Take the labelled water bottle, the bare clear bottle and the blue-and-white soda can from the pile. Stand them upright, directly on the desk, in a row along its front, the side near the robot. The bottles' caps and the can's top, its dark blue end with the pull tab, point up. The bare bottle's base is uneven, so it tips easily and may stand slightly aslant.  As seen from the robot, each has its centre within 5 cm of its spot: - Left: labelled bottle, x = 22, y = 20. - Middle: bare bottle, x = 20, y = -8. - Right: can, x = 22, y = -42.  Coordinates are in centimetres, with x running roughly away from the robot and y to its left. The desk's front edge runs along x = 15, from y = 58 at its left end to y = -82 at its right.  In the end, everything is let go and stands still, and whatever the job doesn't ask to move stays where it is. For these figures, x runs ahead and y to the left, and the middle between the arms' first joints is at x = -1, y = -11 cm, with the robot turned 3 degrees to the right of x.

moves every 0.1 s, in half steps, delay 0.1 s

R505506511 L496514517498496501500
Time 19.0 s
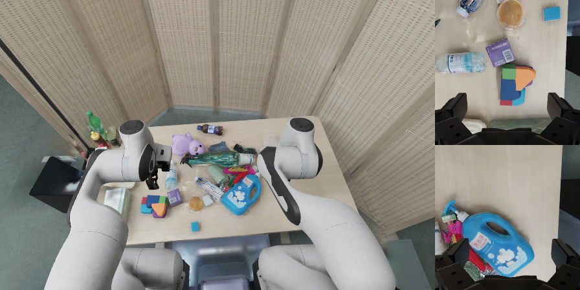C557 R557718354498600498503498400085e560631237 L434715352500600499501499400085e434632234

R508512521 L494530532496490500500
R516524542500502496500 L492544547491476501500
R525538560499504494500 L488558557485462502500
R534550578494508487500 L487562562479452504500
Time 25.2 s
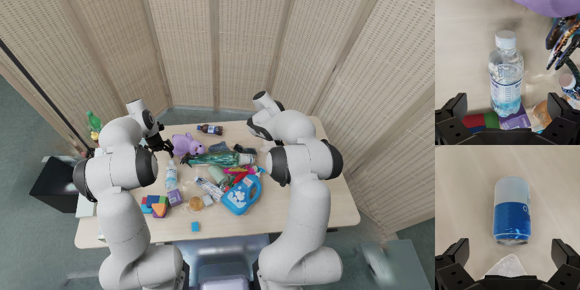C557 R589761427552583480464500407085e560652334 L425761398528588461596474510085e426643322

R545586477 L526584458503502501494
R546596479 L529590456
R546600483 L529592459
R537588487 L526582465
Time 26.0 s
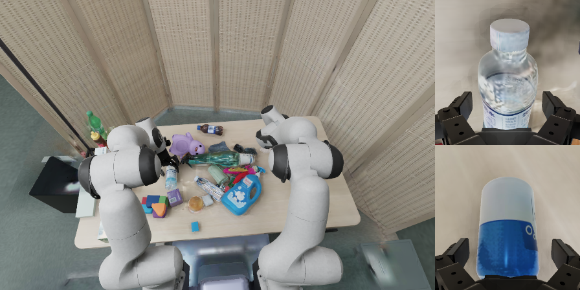C557 R601780421552583478463499407085e564657338 L432781388527588460596475511074e427645325

R503522501 L505516497505506497500
R500516500 L504512500506506499500
R498516501 L503512501506506499500
R498516501 L504512500506506499500
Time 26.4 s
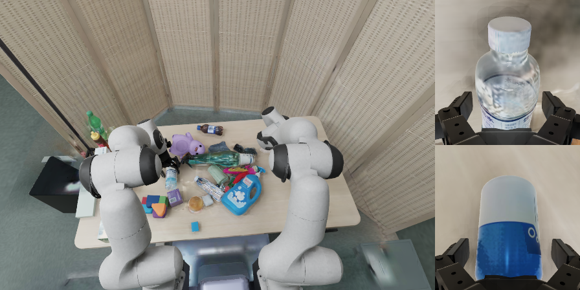C557 R601781421552583479464499407085e564658338 L432782388527588460596475511074e427646325

R499514498 L505510497503506498500
R501512497 L505508497
R502508499501500502460 L503504498502502499460
R500504500500500500460 L500502500500500500460
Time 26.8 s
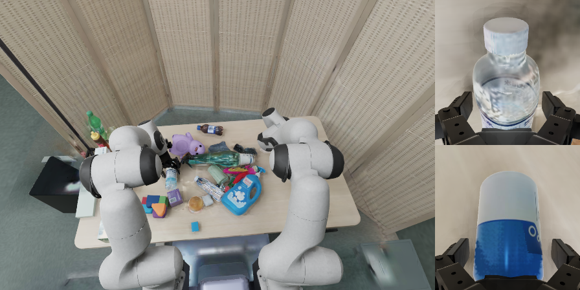C557 R601783421551584480464500407082e565658338 L432783388527588461596474508074e428646325

R498500501500500500460 L500500500500500500460
R497500502500500500460 L498500501500500500460
R497500502500500500460 L498500501500500500460
R497500502500500500460 L500500500500500500460
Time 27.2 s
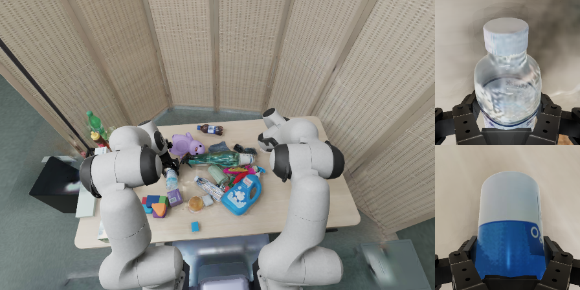C557 R601783421551584480464500407062e565658338 L432783388527588462596474508055e428645325

R497500502500500500460 L500500500500500500460
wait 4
R498484501 L500484500
R498468501 L500468500
R500436500 L500436500
R500404500 L499406498
R503376498 L499382498
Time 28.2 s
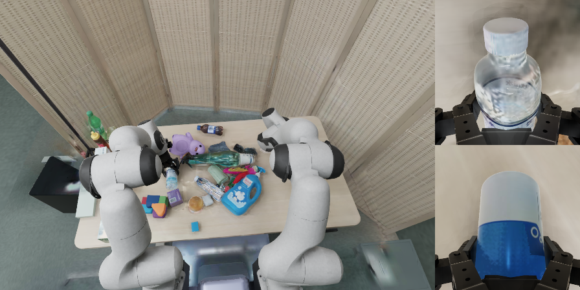C557 R600782421551584481465501406062e565657337 L433782388527588462596474508055e428644324

R506360494 L498370497
R505372490 L495386496
R503394486495500503490 L493408493
R500430481494500506490 L492442491496496505490
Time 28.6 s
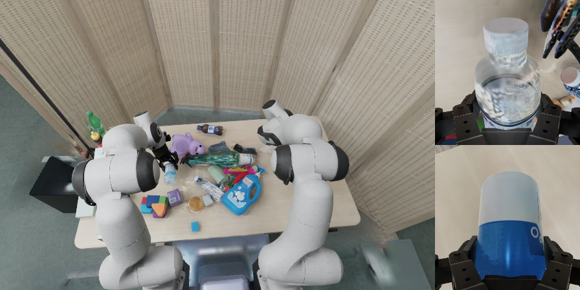C557 R601767424553583483464503407062e564652333 L433767389528588463596472506055e429639317

R498458478493502507490 L492468491494496506490
R496476479493502507490 L491482489494496506490
R496480479493502507490 L492488491494496506490
R496480479493502507490 L492488491494496506490
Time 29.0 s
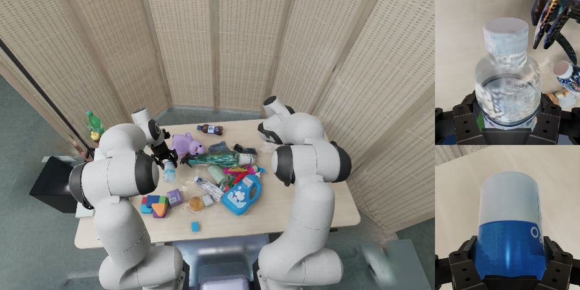C557 R601763424553583483464503407062e564650331 L433763389529588463596471506055e429637315

R497480480494502506490 L492488491494496506490
R498478485496500505490 L490488492496496505490
R501478490 L491488496496498505490
R500484493 L492488498
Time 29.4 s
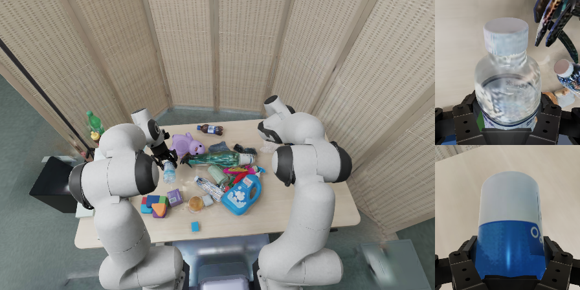C557 R601762422551584480464500407062e564649331 L433762388529588462596472509055e429637315

R500492493 L494492501
R500500493 L497496502
R501506494
R502506499
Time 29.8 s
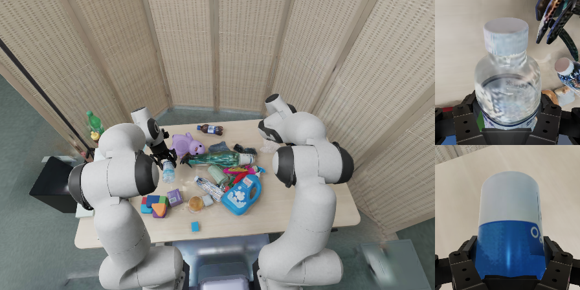C557 R601760421551584480464499407062e564648329 L433761388528588461596474509055e429637314

R499504503
R500502507
R498500508
R498500508
R498500508
R500500507
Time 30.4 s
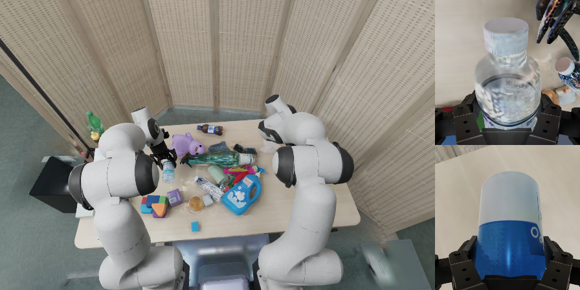C557 R601760420551584480464499407062e564647329 L432761388527588461596474509055e429637314

R500500504
R502502503
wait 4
R494494487 L496488482503504498490
R489484471499500503490 L491474463507506496490
R480472444500496512490 L490464445516514488490
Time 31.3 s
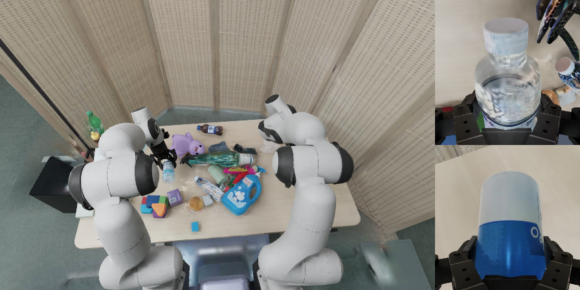C557 R601760421551584480464500407062e564646328 L432761387527588461596474509055e429636313

R471462419501494521490 L488454430525522480490
R473460418500492523490 L490454434525520480490
R474456408500488531490 L494456433531520474490
R472458405500486538490 L501458436537522468490
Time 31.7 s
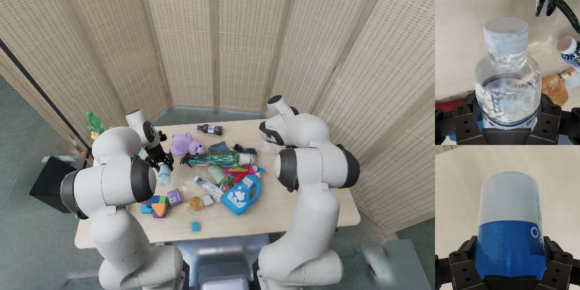C557 R597756413543588481466497406062e564640321 L429756380529589464595468496055e429632305

R470464401501484544490 L502464435542526465490
R469466400502482546490 L501466433543528464490
R469468400502482546490 L500466432543528464490
R466470399502482546490 L502466431545528466490
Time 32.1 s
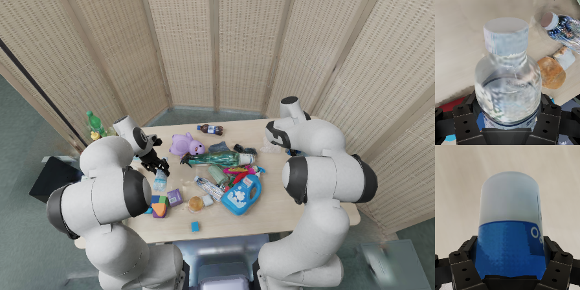C557 R594752403526595483473490404062e565633310 L428752373537588472587456478055e429628295

R464472400504480545490 L501468433546528464490
R464474403504480545490 L501470433546528464490
R464478403504482545490 L501472433546526464490
R464480403503482543490 L503472432545526466490
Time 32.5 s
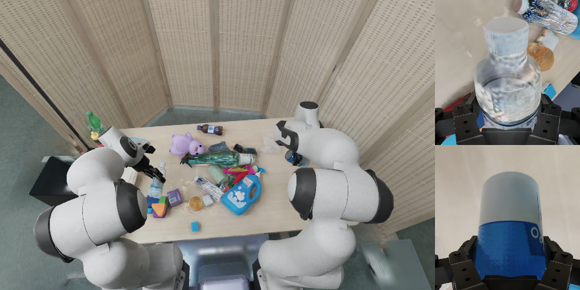C557 R589748389500599486486486402062e565628297 L426748363549585481572448453055e429625283

R465482402503482543490 L505472431543528464490
R466484399501482544490 L506472433543528464490
R465484397501482544490 L506474433545528463490
R465484397501482544490 L505476436545526463490
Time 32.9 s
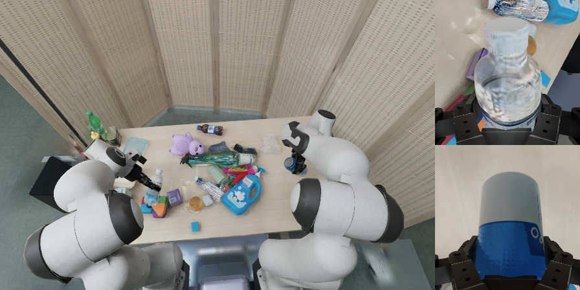C557 R584747377479597486497485401062e565625288 L424745353560579486553447434055e429624276

R464484400502482546490 L505478436545526463490
R464484400502482546490 L506480437546526464490
R463484401501484547490 L505482440546524464490
R462484404501484547490 L507484442546524464490
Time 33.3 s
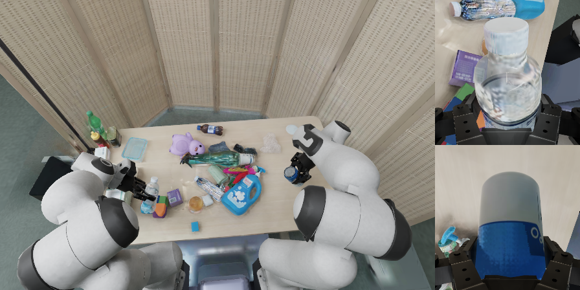C557 R580746364459590483509486401062e565624282 L422744343571570488532453418055e427624272

R460488405502484548490 L507488442546524464490
R461492406503484547490 L507494442546526464490
R461500406503484547490 L505504443545526466490
R461506409502486548490 L500514443543528467490
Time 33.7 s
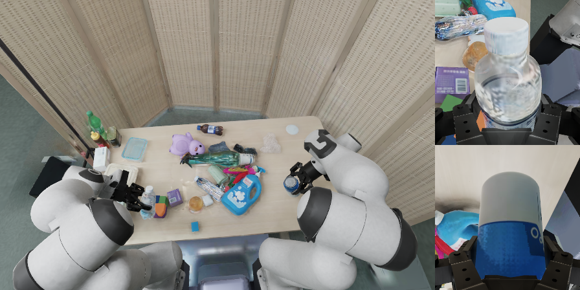C557 R576746353443580480519489402062e566624280 L422742335579560490515464408055e426624271

R461520414502486548490 L496528444540530466490
R464536419500486549490 L493540443538532467490
R470560432498488543490 L490552450535530469490
R475580445497490537490 L488560458532528471490
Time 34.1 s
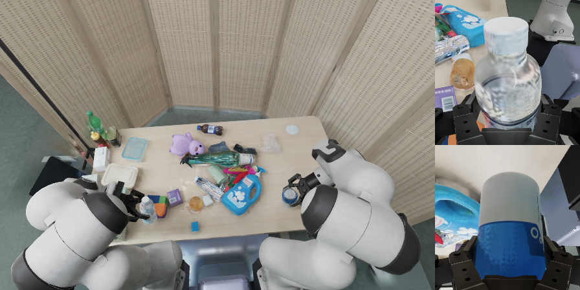C557 R571748340429567477528497404062e568625281 L422744327586549488497483402055e422625276

R480584456496492531490 L486556466528524476490
R485582472495494522490 L486568473521518480490
R491574482495496515490 L487572482515514486490
R495562491496498509490 L490572487512508488490
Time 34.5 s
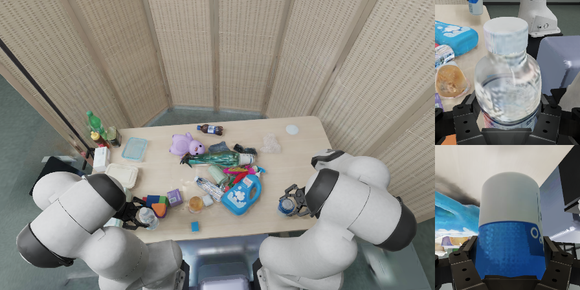C557 R569761333422557473532500405062e574628293 L421753320589541482483495402055e417628290

R496548498497500507490 L491570494511504491490
R498532504 L494554501510502494490
R497526507 L496548509510498496490
R498524508 L499540517510496496490
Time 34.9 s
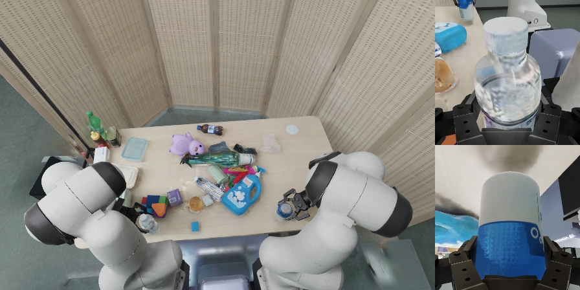C557 R569766332422556473532499405062e576630299 L420761317590539478478496403055e413632299

R497524507 L501538521510494496490
R497524507 L503536520510492496490
R494522506499498506490 L503532520510492496490
R494524506499498506490 L503532517510492496490
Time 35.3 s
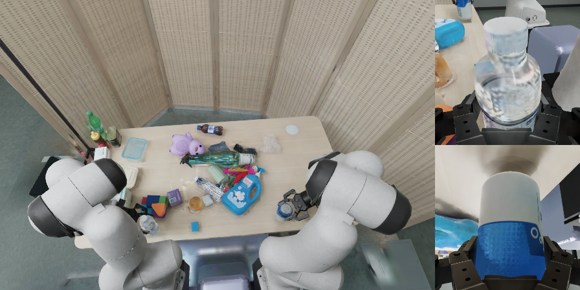C557 R569768332422556473532499405062e576630300 L420764317590539478478496403055e412634303

R494524506499498506490 L503532517510494496490
R494526506499498506490 L503534517511494498490
R494524506499498506490 L503530520511494498490
R494520506499498506490 L503524520511492498490
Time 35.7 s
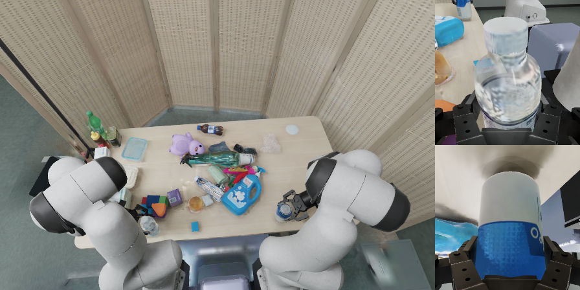C557 R569770332422557474532499405062e577631302 L420767317590539478477497403055e411635305

R494514506499498506490 L503520520508492498490
R494512506499498506490 L503516517508492498490
R494510506499498506490 L503516517510492496490
R496510505499498506490 L504514518510492496490
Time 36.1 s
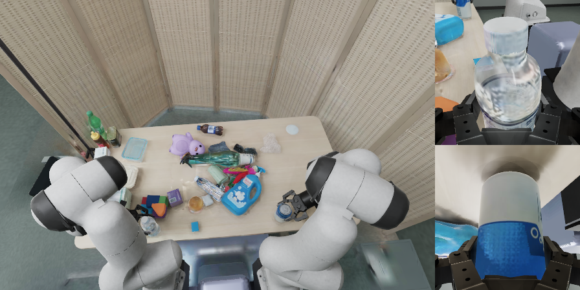C557 R569771332422556473532500405062e577632303 L420767317590539478478497403055e411636306

R497506502 L503514512508494498490
R500504500 L500510507
R501504497 L500508504
R499504498 L500508504
